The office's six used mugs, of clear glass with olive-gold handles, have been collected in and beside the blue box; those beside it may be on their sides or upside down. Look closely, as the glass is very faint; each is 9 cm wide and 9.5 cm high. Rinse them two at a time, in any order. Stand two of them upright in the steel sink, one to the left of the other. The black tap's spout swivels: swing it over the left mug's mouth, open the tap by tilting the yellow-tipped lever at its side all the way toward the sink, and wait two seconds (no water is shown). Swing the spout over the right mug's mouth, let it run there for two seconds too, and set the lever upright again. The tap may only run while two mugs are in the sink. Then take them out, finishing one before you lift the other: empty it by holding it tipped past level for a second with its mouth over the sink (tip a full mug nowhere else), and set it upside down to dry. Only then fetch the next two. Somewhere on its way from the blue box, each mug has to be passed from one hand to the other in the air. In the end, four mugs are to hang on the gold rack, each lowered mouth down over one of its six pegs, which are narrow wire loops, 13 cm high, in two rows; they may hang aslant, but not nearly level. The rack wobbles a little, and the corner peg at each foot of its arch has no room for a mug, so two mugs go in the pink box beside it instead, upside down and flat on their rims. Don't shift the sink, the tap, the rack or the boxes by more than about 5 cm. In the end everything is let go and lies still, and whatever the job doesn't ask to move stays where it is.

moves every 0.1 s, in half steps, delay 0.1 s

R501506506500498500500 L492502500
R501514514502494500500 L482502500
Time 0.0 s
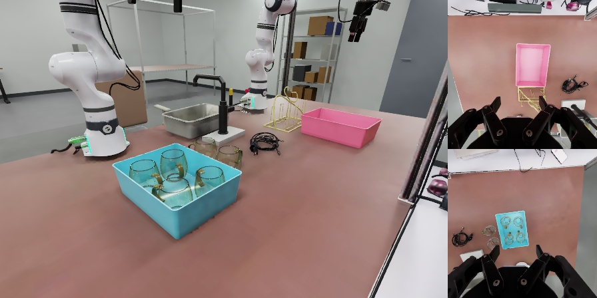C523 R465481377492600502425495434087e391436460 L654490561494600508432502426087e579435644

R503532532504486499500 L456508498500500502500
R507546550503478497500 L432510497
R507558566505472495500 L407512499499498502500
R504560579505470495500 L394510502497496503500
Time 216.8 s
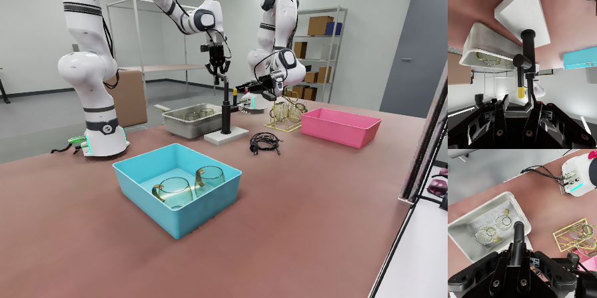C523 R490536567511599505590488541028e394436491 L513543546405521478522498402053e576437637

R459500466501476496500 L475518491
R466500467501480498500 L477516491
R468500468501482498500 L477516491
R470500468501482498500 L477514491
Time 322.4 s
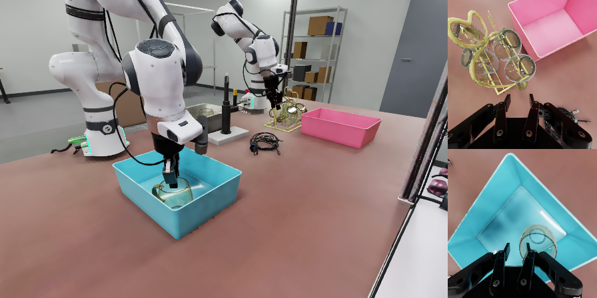C523 R463582390497597524509524403044e405445447 L568570556528596507531498405046e501455649

R504512493502500500460
R504506493502500500460
R504500493500500498460
R505496495500500500473
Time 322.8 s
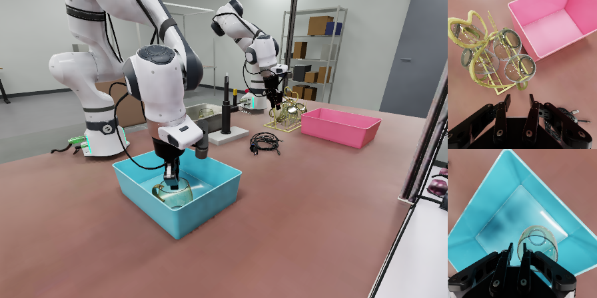C523 R464585390498597524510524403012e406446446 L568570556528596507531498405046e501455649

R504496499500500500489
R500498500500500500492
R500496500500500500492
R498496500500500500493
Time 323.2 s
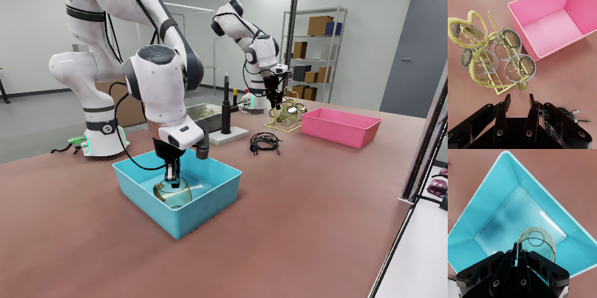C523 R464584389498597524510524403008e406446446 L568570556528596507531498405046e501455649

R498496500
R500496500
R500496500
R500496500
R498490500
R498484500
R499464502
R499446502
R497424503
R493410504
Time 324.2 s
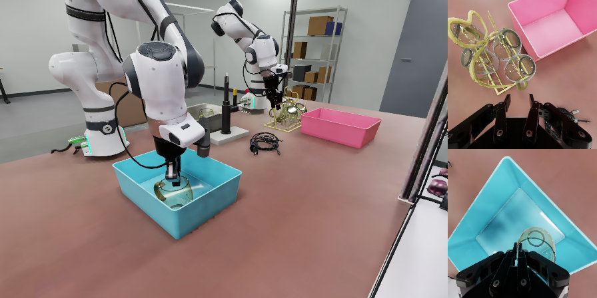C523 R466581389498597525510525404008e405445447 L568570556528596507531498405046e501455649

R489406505
R485410506
R482430504497502505493
R482448504497502507493
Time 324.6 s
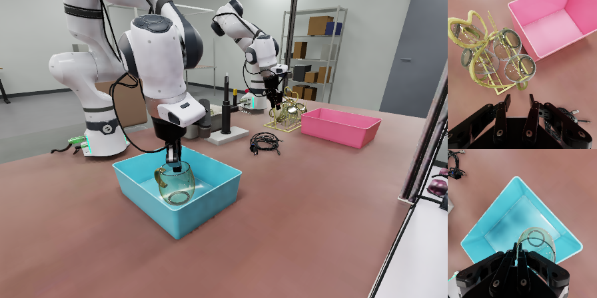C523 R466569389501597526512526404008e401442450 L568570556528596507531498405046e501455649

R482468502496504507493
R482482500496504507493
R482488500496504507493
R482488500496502507493
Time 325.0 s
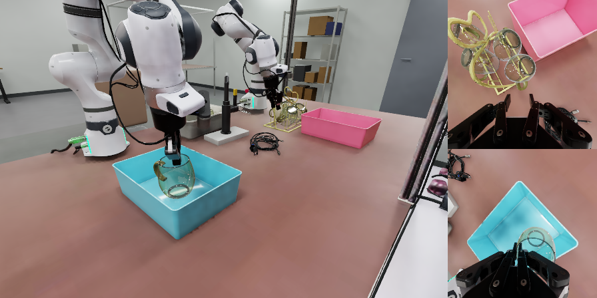C523 R466567389501597526511526404008e400441451 L568570556528596507531498405046e501455649

R482488500496502507493
R482488502496502507493
R486488503497502505493
R491490504
R493494506
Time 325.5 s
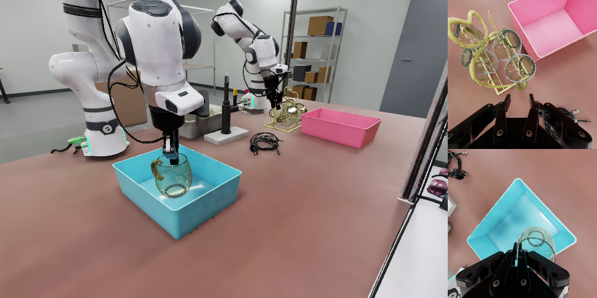C523 R465565389498597524510525404008e399440452 L568570556528596507531498405046e501455649

R495500505
R495504505
R499504504
hold
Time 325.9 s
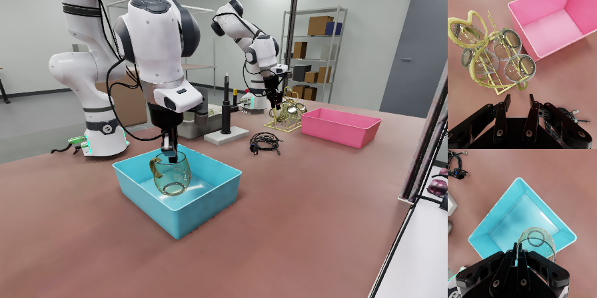C523 R464565390498597525510525404008e398440452 L568570556528596507531498405046e501455649

hold
R503500497
R503500497
R503500497
R503500497
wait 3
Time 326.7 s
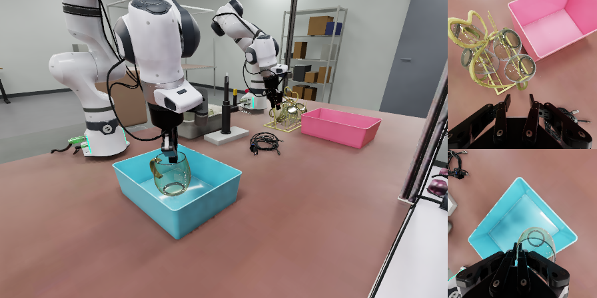C523 R464565390498597524510524404008e398440453 L568570556528596507531498405046e501455649

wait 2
R500492500
R500482500
R499458504500498502493
R498436511500494502493
R496426534500482502493
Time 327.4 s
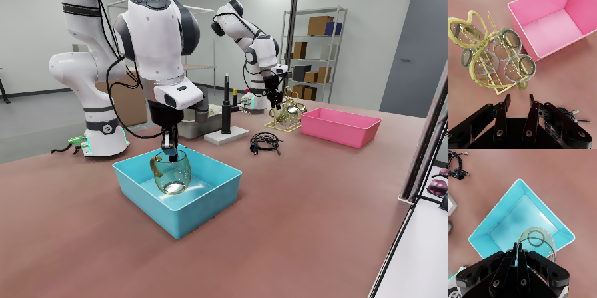C523 R464563390498597523511523403008e397439454 L568570556528596507531498405046e501455649

R496426554502470501493
R495444575502458501493
R490464591502448500493
R486486598502444500493
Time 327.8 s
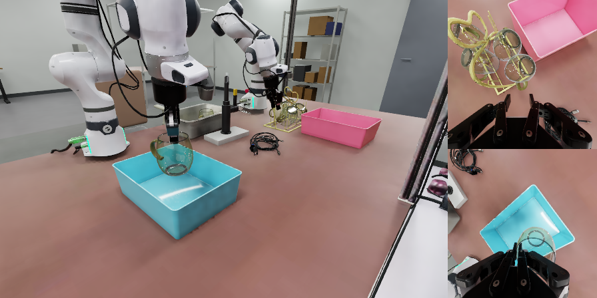C523 R465553396494597522523523405008e393436459 L568570556528596507531498405046e501455649

R482496601504442499493
R480500599504440501493
R480500597502440500493
R481498595502440500493
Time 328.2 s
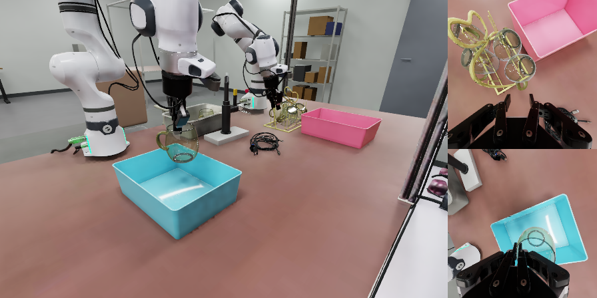C523 R464552411488597520548523415008e388434466 L568570556528596507531498405046e501455649

R481496595502442500493
R483494592502442500493
R482494590501442498493
R484494590501440498493
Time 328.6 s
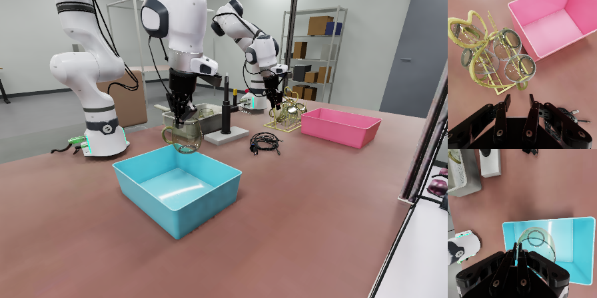C523 R462552427482597516572524435008e383433472 L568570556528596507531498405046e501455649

R484496590501440498493
R486496590500440498493
R486496588500440498493
R487496587500440498493
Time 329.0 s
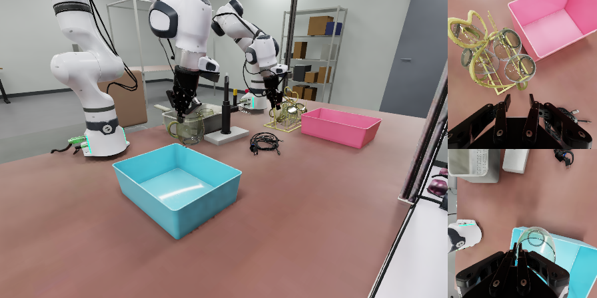C523 R461553441478597510587524458008e378432478 L568570556528596507531498405046e501455649

R487496585501440498493
R489496585501442498493
R489496585501442498493
R491494584501440498493
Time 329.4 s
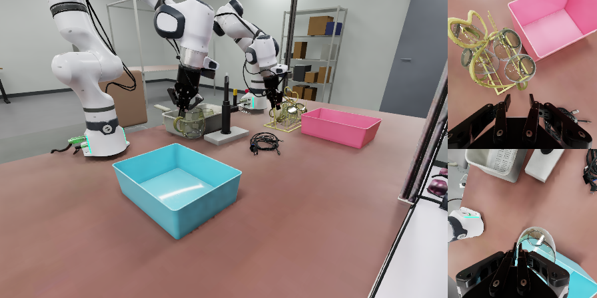C523 R459553453476597505595524480008e374432481 L568570556528596507531498405046e501455649

R491494584500440498493
R491494584500440498493
R493494584501440498493
R493496584501440498493
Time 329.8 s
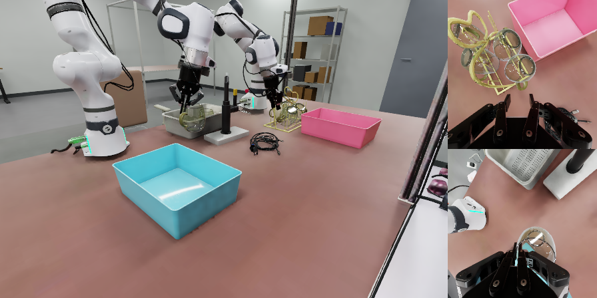C523 R458553469476597497596525511008e369432485 L568570556528596507531498405046e501455649

R495496583501440498493
R495496585501440498493
R494496588501440498493
R494494588503442497493
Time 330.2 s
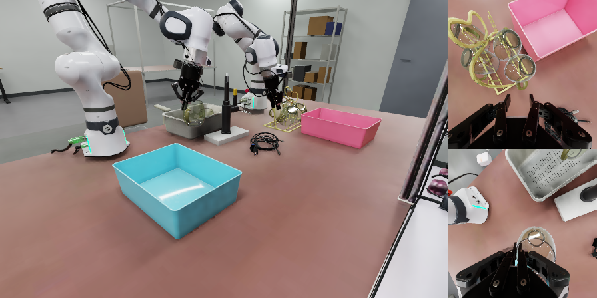C523 R457553481477597491590524535008e365433486 L568570556528596507531498405046e501455649

R496494587503442497493
R496494587504442499493
R496494589504440499493
R497496591504440499493
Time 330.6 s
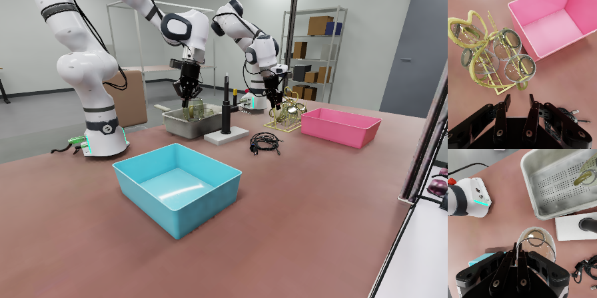C523 R456553494481597485577524559008e363433487 L568570556528596507531498405046e501455649

R497496591504440499493
R497494591502440500493
R499494593502440501493
R501494592502440501493 L500492500
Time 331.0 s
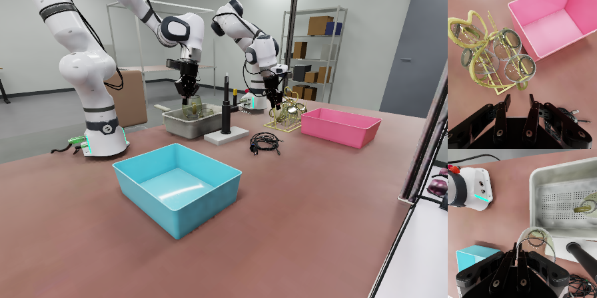C523 R454554508487597480558523578008e361433487 L568570556528596507531498405046e501455649

R505494593502440501493 L500482500
R508502595503442503493 L498458500
R509512599503442503493 L497436503
R509534592501446506493 L488416503499502506500
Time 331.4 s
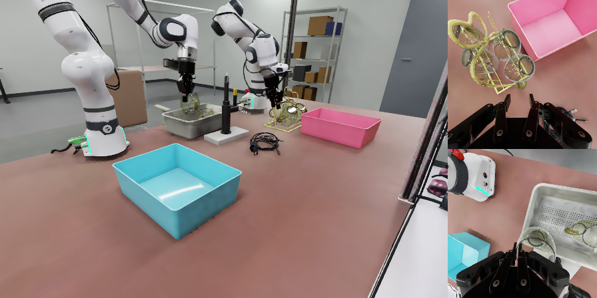C523 R453553521496597477531523592008e361433487 L568566555527596507532498405046e501454650

R510556588502452508493 L479408505498504511500
R510578570502464510493 L460418503495506524500
R510592553502474510493 L443432503492506535500
R511602537505484511493 L431456502490506545500
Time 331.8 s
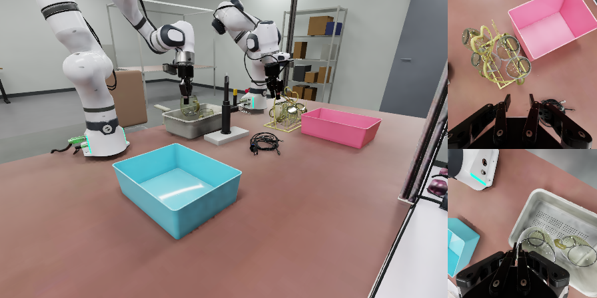C523 R452560530501597476514524596008e366433489 L565554553522598504531497405046e503452655

R508606525504492509493 L416474501488506556500
R506606519504498507493 L412488500490506562500
R506602515502500508493 L410494501490506564500
R504584516504500507493 L410498502490506564508
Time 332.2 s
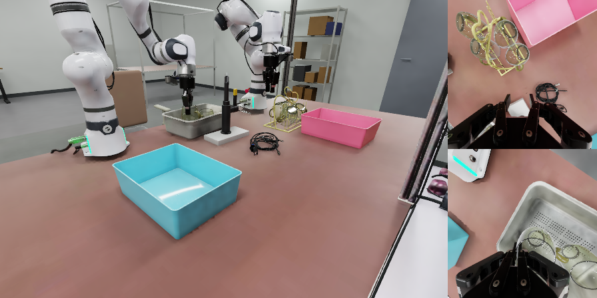C523 R453575531501597476509524597008e381433491 L554546551498600495527496404046e509446660

R504568518504500507493 L411500504490506564508
R506546517503502505493 L411500506490506564507
R508530517 L413500506492506563500
R510518516 L413500506492506563500
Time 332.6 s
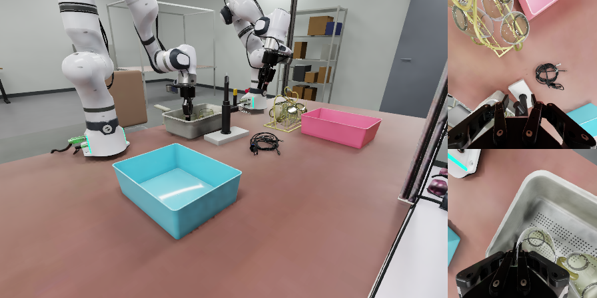C523 R452583532500597476508524597008e390435491 L544543549475596489525495403054e517440661

R510510516 L415500505492504563500
R512508516 L417500505494504561500
R512508516 L426502507494504555500
R512508516 L436506509496504546500
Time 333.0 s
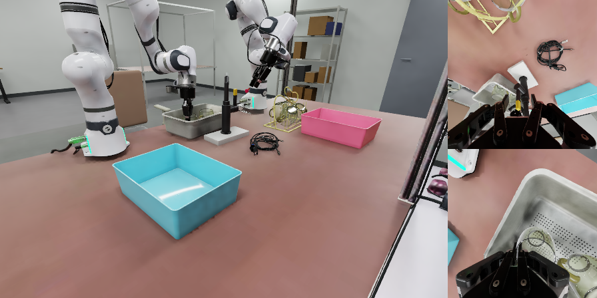C523 R452583532500597476508524597008e391435491 L532540547450585484522495403054e525436661

R510508516 L447508510499502541500
R509508514 L453510511500502537500
R505508511 L460510511501500533500
R502506508 L464512513502500528500
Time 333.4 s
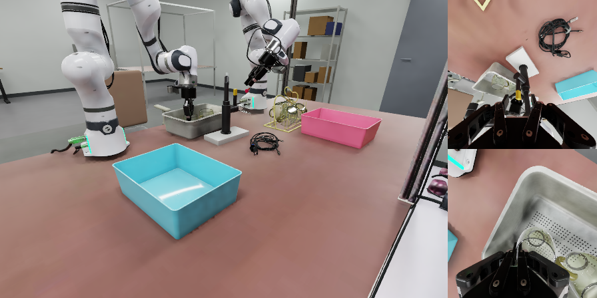C523 R454584533499597477509523597008e392435491 L526538545437575482521494402054e531434659

R497506503 L466514514502500526500
R494506499 L473516515503500522500
R491506498500500502537 L473516517503500522500
R491506498500500502537 L473516515504500524500
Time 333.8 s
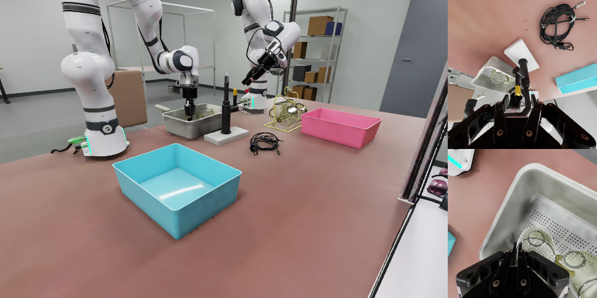C523 R455584534499597477509523597008e394436491 L523537545431570481520493402054e534433658

R491506498500500502537 L475516516505498521500
R493504497500500500525 L481518517506498519500
R497500497500500500513 L486520518508498515500
R501496496 L488520517507498513500
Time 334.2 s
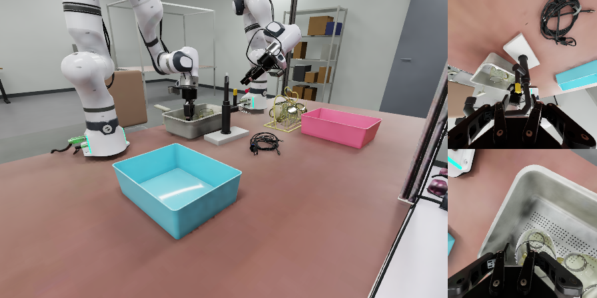C523 R454585534498597477508523597044e395436491 L521536545428566481520493402054e537432657

R501496498 L488520517507498513500
R501496498 L488520517507498511500
R501496498 L491518514507498511500
R501496498 L494512508504498507500
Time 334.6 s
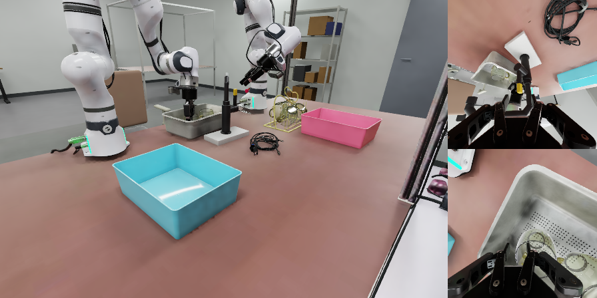C523 R454585534498597477508523597044e395436491 L520537546426565482520496402054e538432657

R501496498 L498506500
R500496498
R500496498 L501500496
R500496498 L501500496
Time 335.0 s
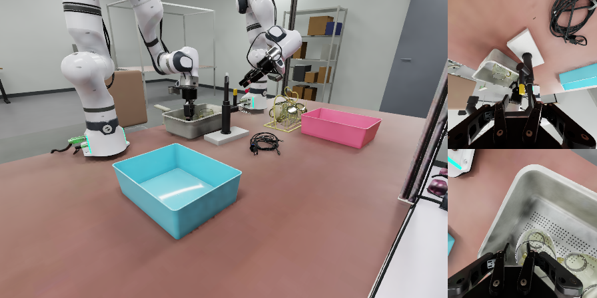C523 R454585534498597477508523597044e395436491 L519538547424562482521498402054e541432656

R499496496
R499496496
R499496496
R499496496
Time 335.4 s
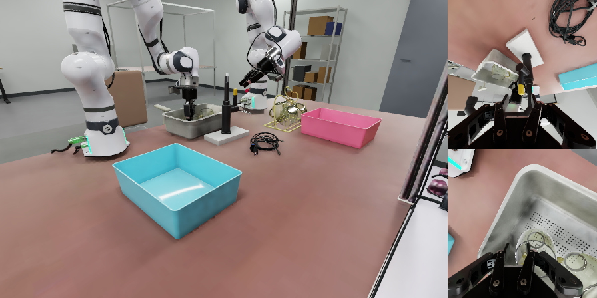C523 R454585534498597477508523597044e395436491 L519539547424562482521498402054e541431656

R500496498
hold
hold
hold
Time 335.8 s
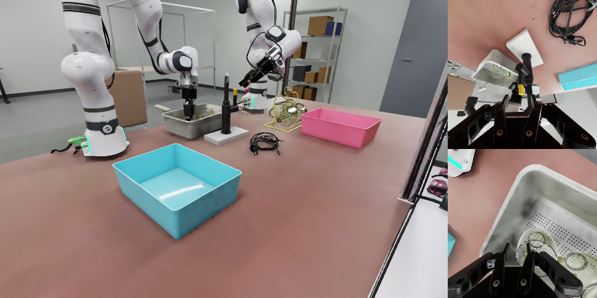C523 R454584533499597477509523597044e394436491 L519539547424562482521497402054e541432656

hold
hold
hold
hold
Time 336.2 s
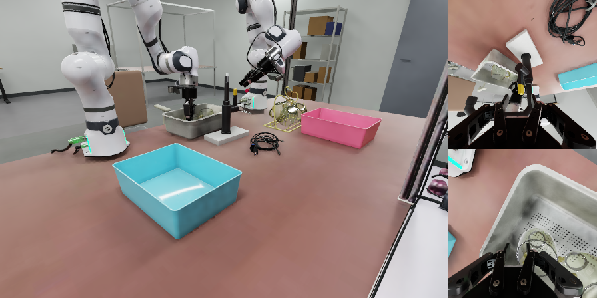C523 R454584533499597477509523597044e394436491 L519538546424563482521497402054e541432656

hold
hold
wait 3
R499492504
R499484506
